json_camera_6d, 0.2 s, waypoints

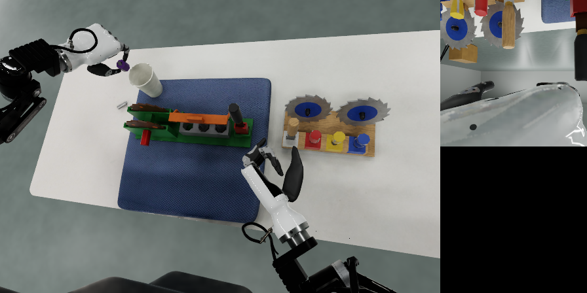R 118 -3 506, 39 -72 57, -92 -27 28, 53, tips -36 109 224, -28 177 203, -40 120 159, -60 125 150, -80 130 142. L -259 -216 681, 33 17 93, 56 -83 -5, 23, tips 36 124 223, 32 164 207, 41 123 159, 61 128 151, 82 135 145. Camera 745, -20 -25 -95
{"right": {"position": [0.118, -0.003, 0.506], "rotation": [0.050, 0.634, 0.772, -0.921, -0.269, 0.281], "gripper": 0.053, "thumb": [-0.036, 0.109, 0.224], "index": [-0.028, 0.177, 0.203], "middle": [-0.040, 0.120, 0.159], "ring": [-0.060, 0.125, 0.150], "little": [-0.080, 0.130, 0.142]}, "left": {"position": [-0.259, -0.216, 0.681], "rotation": [-0.761, -0.534, 0.369, 0.559, -0.828, -0.045], "gripper": 0.023, "thumb": [0.036, 0.124, 0.223], "index": [0.032, 0.164, 0.207], "middle": [0.041, 0.123, 0.159], "ring": [0.061, 0.128, 0.151], "little": [0.082, 0.135, 0.145]}}

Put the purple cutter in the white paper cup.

{"right": {"position": [0.118, -0.003, 0.507], "rotation": [0.050, 0.633, 0.772, -0.921, -0.269, 0.280], "gripper": 0.059, "thumb": [-0.036, 0.110, 0.224], "index": [-0.028, 0.177, 0.203], "middle": [-0.040, 0.120, 0.159], "ring": [-0.060, 0.125, 0.150], "little": [-0.080, 0.130, 0.142]}, "left": {"position": [-0.254, -0.221, 0.679], "rotation": [-0.758, -0.545, 0.358, 0.564, -0.824, -0.059], "gripper": 0.000, "thumb": [0.036, 0.124, 0.223], "index": [0.032, 0.164, 0.207], "middle": [0.041, 0.123, 0.159], "ring": [0.061, 0.128, 0.151], "little": [0.082, 0.135, 0.145]}}
